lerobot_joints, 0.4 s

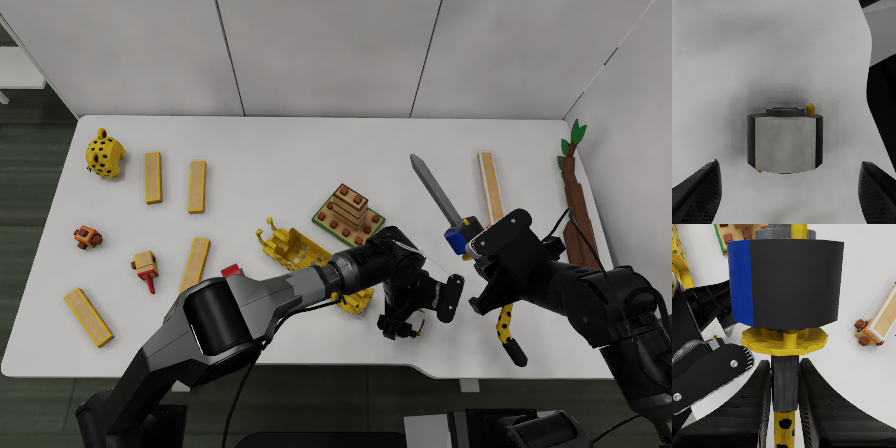R joints 16 57 -51 2 58 -23, 231 -229 254, 48 21 -85, 59 -79 14, 14. L joints -61 131 -106 -12 62 57, 206 -138 73, -12 -22 -97, -93 37 3, 75. Camera 4 -2 856, 43 -1 -90, 2 -100 2
{"right_j1.pos": 15.9, "right_j2.pos": 57.4, "right_j3.pos": -50.6, "right_j4.pos": 2.5, "right_j5.pos": 58.2, "right_j6.pos": -22.9, "right_grip.pos": 15, "left_j1.pos": -60.6, "left_j2.pos": 130.8, "left_j3.pos": -105.8, "left_j4.pos": -11.6, "left_j5.pos": 61.6, "left_j6.pos": 56.8, "left_grip.pos": 76}

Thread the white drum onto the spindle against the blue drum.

{"right_j1.pos": 15.9, "right_j2.pos": 57.4, "right_j3.pos": -50.6, "right_j4.pos": 2.5, "right_j5.pos": 58.2, "right_j6.pos": -22.9, "right_grip.pos": 0, "left_j1.pos": -61.7, "left_j2.pos": 132.7, "left_j3.pos": -104.2, "left_j4.pos": -11.0, "left_j5.pos": 56.9, "left_j6.pos": 56.9, "left_grip.pos": 77}
